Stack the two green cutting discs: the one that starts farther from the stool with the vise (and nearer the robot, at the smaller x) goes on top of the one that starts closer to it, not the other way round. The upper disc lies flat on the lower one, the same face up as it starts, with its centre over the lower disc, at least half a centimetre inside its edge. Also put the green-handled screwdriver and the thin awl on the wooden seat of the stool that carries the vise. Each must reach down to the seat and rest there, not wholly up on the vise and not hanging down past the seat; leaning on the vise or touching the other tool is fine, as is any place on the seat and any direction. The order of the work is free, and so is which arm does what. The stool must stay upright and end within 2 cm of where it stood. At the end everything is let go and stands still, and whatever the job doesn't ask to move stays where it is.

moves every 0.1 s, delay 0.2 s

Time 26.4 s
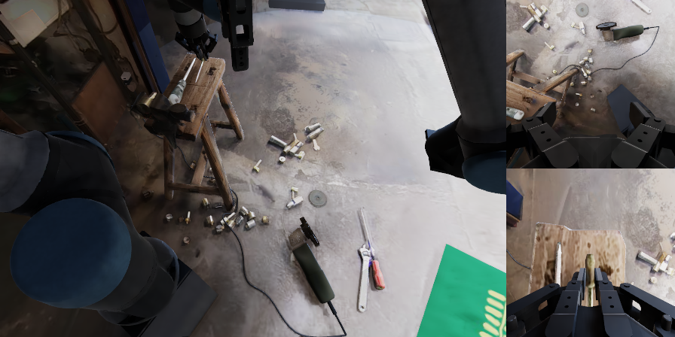C557 R457620440505594534599499488011 L491556339500600498522498402085

R500512501
R500506501
R500503500
hold
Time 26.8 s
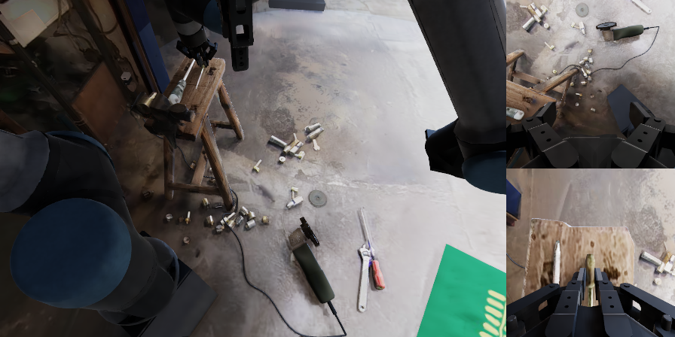C557 R457625441505594534599500488011 L491556339500600498522498402085

hold
hold
R500500500500500500519
R500499500500500500519
R500488500500500500519
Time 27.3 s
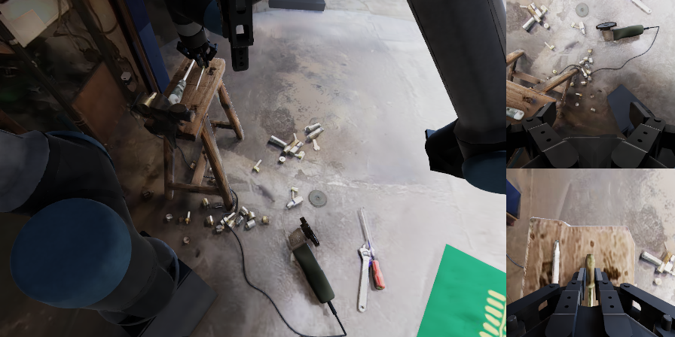C557 R457626441505594534599500488011 L491556339500600498522498402085

R500478500500500500511
R502460500
R505450500
R515444499
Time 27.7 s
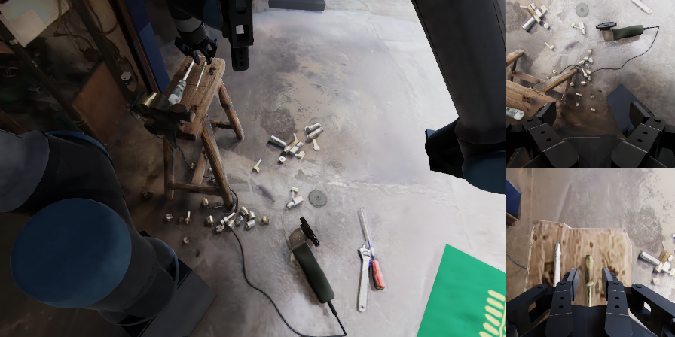C557 R457622441505594534599499488030 L491556339500600498522498402085

R524447498
R532458497
R534467497
R531477497
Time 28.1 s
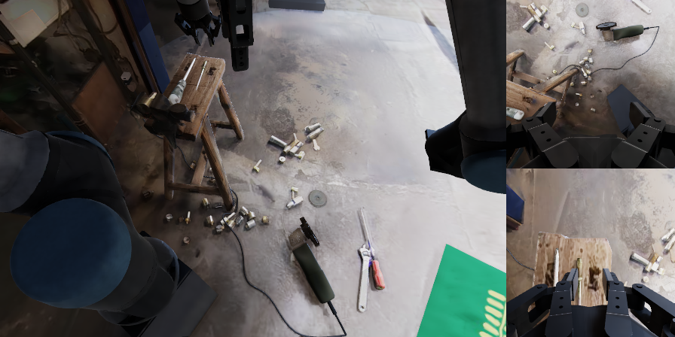C557 R463605440505594534599499488030 L491556339500600498522498402085

R526480498
R514488499
R506493500
R500497500
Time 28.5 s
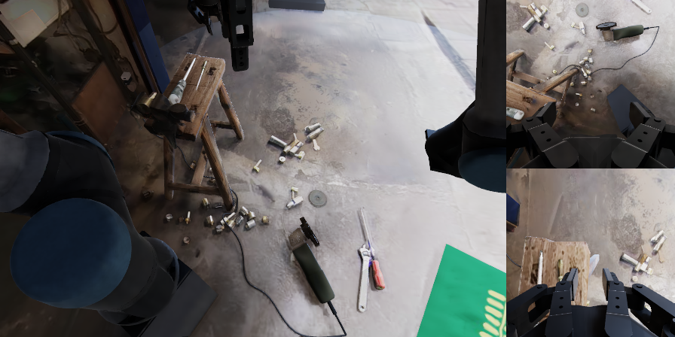C557 R473597439505594534599499488030 L491556339500600498522498402085

R500497500
R500498500
hold
hold
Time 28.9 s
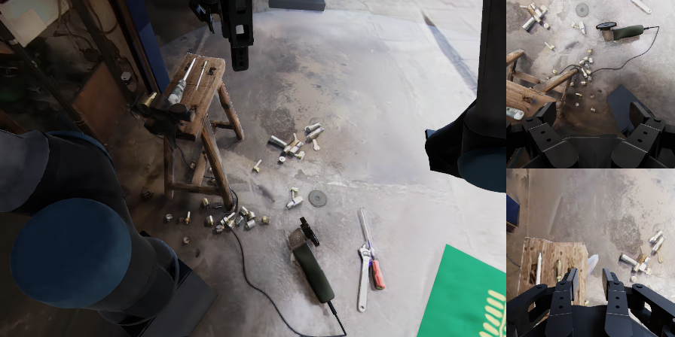C557 R474596439505594534599499488030 L491556339500600498522498402085

hold
hold
hold
hold
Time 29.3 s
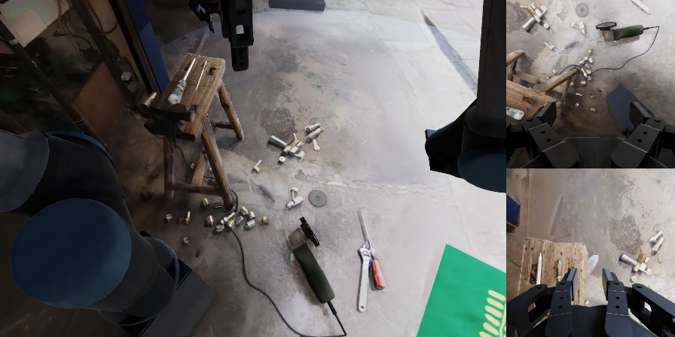C557 R474596439505594534599500488030 L491556339500600498522498402085

hold
hold
hold
hold
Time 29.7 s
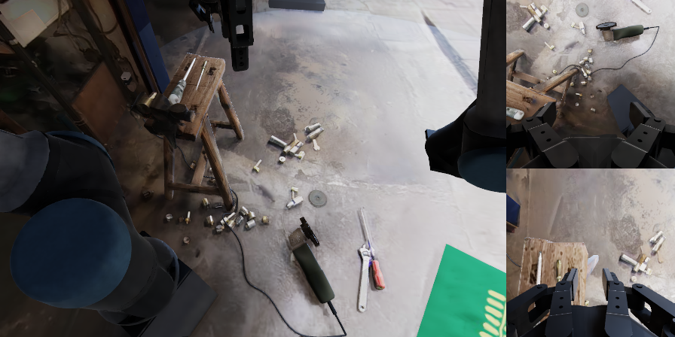C557 R474596439505594534599500488030 L491556339500600498522498402085

hold
hold
hold
hold
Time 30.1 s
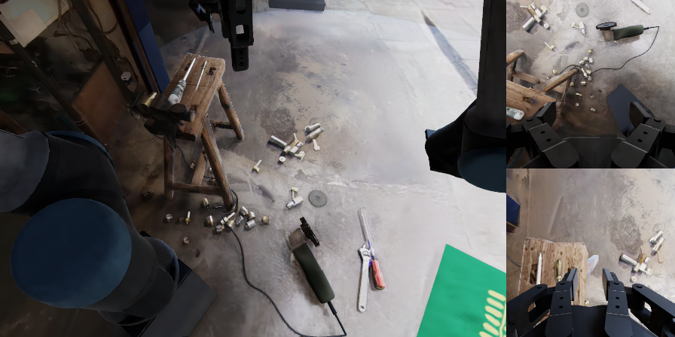C557 R474596439505594534599500488030 L491556339500600498522498402085

done
